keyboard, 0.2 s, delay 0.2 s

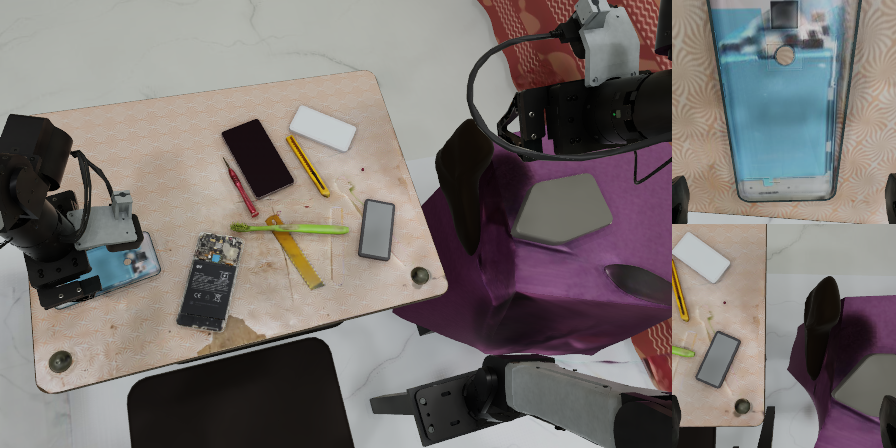R 289 407 298, -11 87 48, 96 -2 26, 98. L -270 670 192, 0 100 -1, 41 -1 -91, 97. Camera 728, 13 92 37, 99 -14 0

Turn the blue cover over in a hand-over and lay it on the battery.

L> f1
